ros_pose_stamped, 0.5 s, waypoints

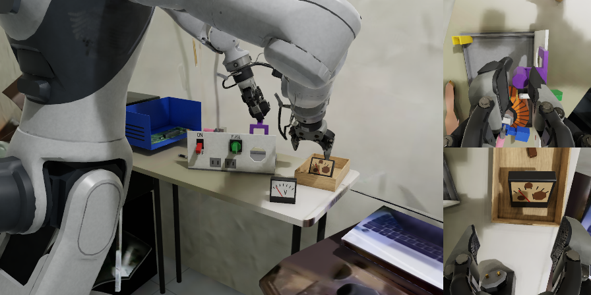R 406 -353 104, 55 14 -82, 21 -98 -3, 84. L 424 -176 170, 20 -37 -91, -89 -46 0, 16. Camera -517 -756 445, 75 58 -32, 61 -79 0
right_pose: {position: {x: 0.4063, y: -0.3534, z: 0.1037}, orientation: {x: -0.949, y: -0.097, z: -0.296, w: 0.045}}
right_gripper: {position: 0.0842}
left_pose: {position: {x: 0.4242, y: -0.1757, z: 0.1704}, orientation: {x: 0.833, y: -0.509, z: 0.185, w: 0.111}}
left_gripper: {position: 0.0158}

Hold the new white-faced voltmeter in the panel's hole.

right_pose: {position: {x: 0.2562, y: -0.3468, z: 0.0886}, orientation: {x: -0.857, y: -0.175, z: -0.473, w: 0.106}}
right_gripper: {position: 0.0848}
left_pose: {position: {x: 0.4243, y: -0.1756, z: 0.1703}, orientation: {x: 0.833, y: -0.509, z: 0.186, w: 0.111}}
left_gripper: {position: 0.0000}
